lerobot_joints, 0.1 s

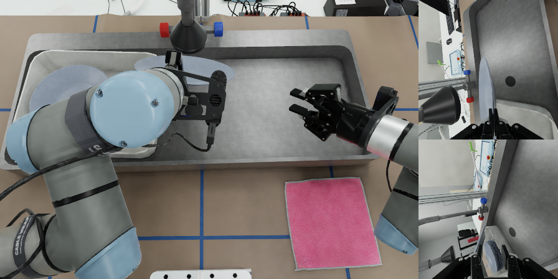R joints 35 -86 107 -12 85 130, 489 -224 260, 62 66 -42, -43 -16 -89, 40. L joints -28 -138 -113 -78 -75 27, 505 39 310, 61 -7 -79, -78 12 -61, 4. Camera 193 -13 801, 35 -2 -94, -2 -100 2
{"right_j1.pos": 34.8, "right_j2.pos": -86.1, "right_j3.pos": 107.1, "right_j4.pos": -12.2, "right_j5.pos": 84.7, "right_j6.pos": 129.6, "right_grip.pos": 46, "left_j1.pos": -28.0, "left_j2.pos": -137.6, "left_j3.pos": -113.1, "left_j4.pos": -77.9, "left_j5.pos": -74.7, "left_j6.pos": 27.3, "left_grip.pos": 4}

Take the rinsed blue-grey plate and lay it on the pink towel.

{"right_j1.pos": 34.0, "right_j2.pos": -85.8, "right_j3.pos": 107.1, "right_j4.pos": -12.4, "right_j5.pos": 83.4, "right_j6.pos": 129.7, "right_grip.pos": 46, "left_j1.pos": -29.3, "left_j2.pos": -138.7, "left_j3.pos": -112.6, "left_j4.pos": -78.9, "left_j5.pos": -77.5, "left_j6.pos": 29.9, "left_grip.pos": 0}
